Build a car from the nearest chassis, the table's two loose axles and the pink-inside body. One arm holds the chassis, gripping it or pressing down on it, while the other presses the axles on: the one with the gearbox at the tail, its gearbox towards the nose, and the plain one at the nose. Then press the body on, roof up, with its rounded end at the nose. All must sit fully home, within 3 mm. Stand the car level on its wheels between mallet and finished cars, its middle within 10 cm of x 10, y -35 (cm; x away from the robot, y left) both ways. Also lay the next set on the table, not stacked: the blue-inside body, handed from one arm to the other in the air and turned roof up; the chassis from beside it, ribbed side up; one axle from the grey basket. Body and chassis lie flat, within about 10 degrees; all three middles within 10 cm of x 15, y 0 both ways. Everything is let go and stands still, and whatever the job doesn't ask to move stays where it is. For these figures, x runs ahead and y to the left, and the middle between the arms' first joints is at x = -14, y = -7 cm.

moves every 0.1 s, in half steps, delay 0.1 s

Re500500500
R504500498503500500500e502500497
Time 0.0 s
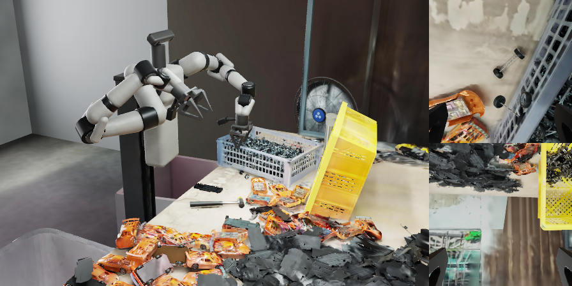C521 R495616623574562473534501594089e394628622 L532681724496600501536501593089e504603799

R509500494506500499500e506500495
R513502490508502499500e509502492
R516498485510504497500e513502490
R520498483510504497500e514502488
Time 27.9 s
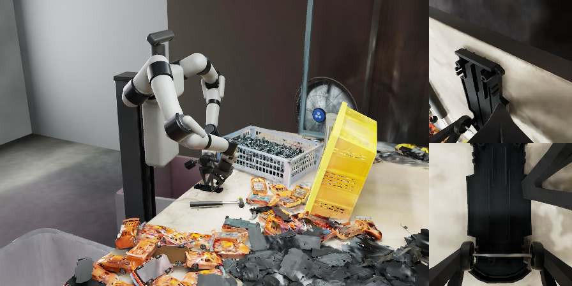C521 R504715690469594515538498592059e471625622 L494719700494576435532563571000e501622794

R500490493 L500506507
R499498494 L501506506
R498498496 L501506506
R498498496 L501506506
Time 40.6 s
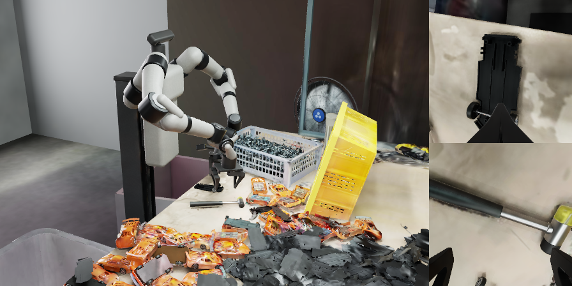C521 R513700650490599504595508531080e452604608 L499708699459587473524539589000e512617783

R526502379482568491500e479508492 L535518434542520537500
R518514393485564494500e488520493 L521520446531516529500
R509524412488556496500 L511520458520512517500
R504528445491542498500 L501510476508506509500
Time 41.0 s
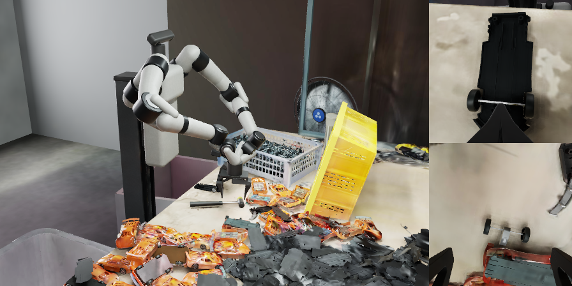C521 R520699627497600495599502484080e448604606 L506713691438578503528519594000e521627758

R506528469492530497500 L502504487
R506518495497514498500 L499500494
R500510503
hold
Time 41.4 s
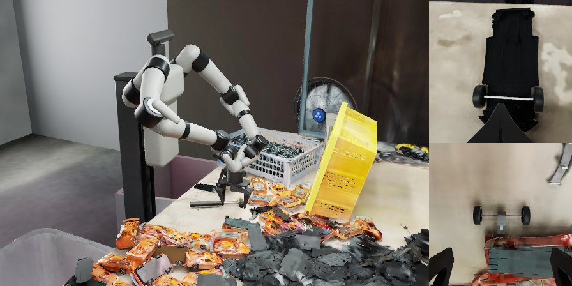C521 R520703621497600491594500467080e449608606 L506714689436577506529517594000e521629753

L502500497
hold
hold
hold
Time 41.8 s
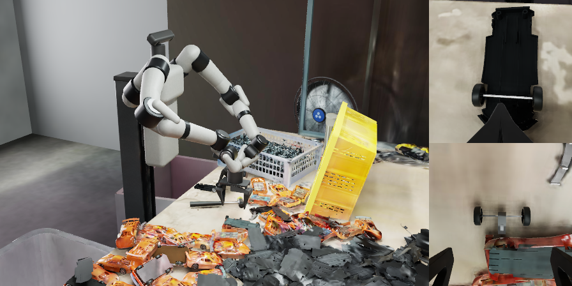C521 R520703621497600491594500467080e449608607 L506714689436577506529517594000e521629753

hold
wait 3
R500526503 L502510501
R502552504501502498500 L503520502
R497562508 L502522504
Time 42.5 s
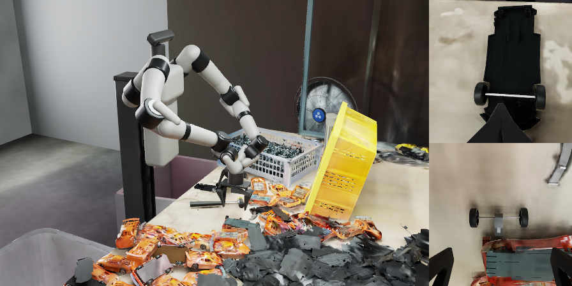C521 R521706621497600491594500465080e450610607 L507714689436576505528517594000e521630753

R497556508 L500520503
R504540505 L503516500
R505534504 L504514498
R503520502 L506512499
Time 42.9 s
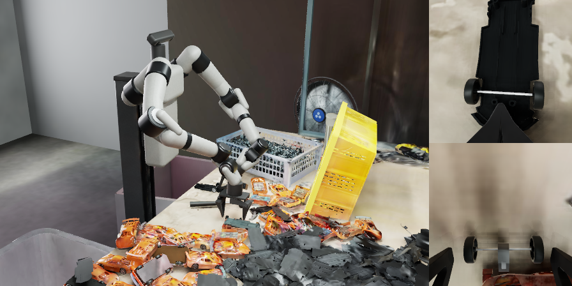C521 R520717621497600492593500464080e452617608 L507718689436576506528517594000e520633751

R502506501 L507512500
R504498501500498500469 L505512504
R504498501500498500469 L504510505
R504498501500498500482 L502510507
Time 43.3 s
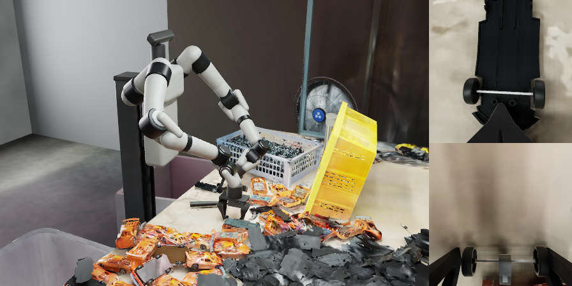C521 R520719622496600493593501464063e452618609 L508718688435576505529519594000e520633750

R503498500500498500490 L502510507
R503498500498498499490 L502510507
R500498500500500500490 L502510507
R499500502 L502510507
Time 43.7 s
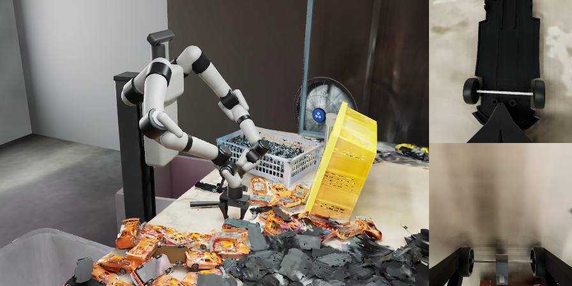C521 R520718622497600492594500465060e452618609 L508718688435576505529519594000e520633750

L502510507
L501510508
L502510507
L502510507
L502510507
L502510507
L501510508
L501510508
L502510507
R500476500 L501510508
R500452500500498500490 L501510508
R498418506500490500490 L501510508
R491400506499486502490 L501510508
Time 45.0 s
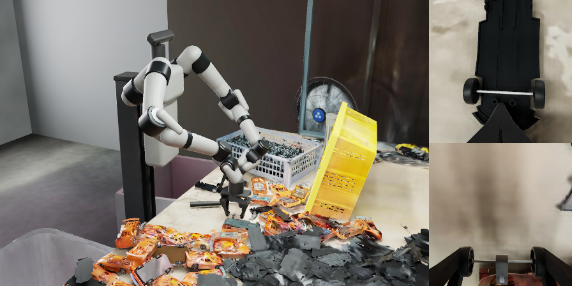C521 R521712623498600493594500467060e451614608 L508718688435576504529519594000e520633750

R482388524500476503490 L501510508
R479382537500468503490 L501510508
R469388557502458504490 L501510508
R466396565502454504490 L501510508
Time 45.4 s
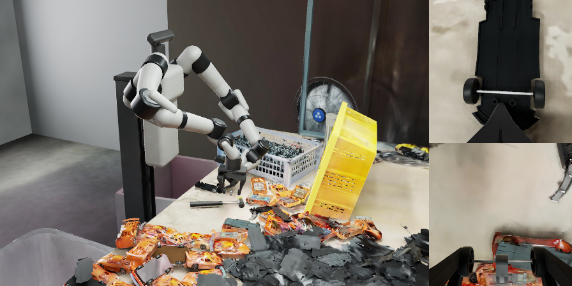C521 R517690630497600494599502486060e446599606 L508718688435576504529519594000e520633750

R457416580502450504490 L502510507
R454430591500446503490 L501510508
R449450604500440503490 L501510508
R449462607502440501490 L501510508
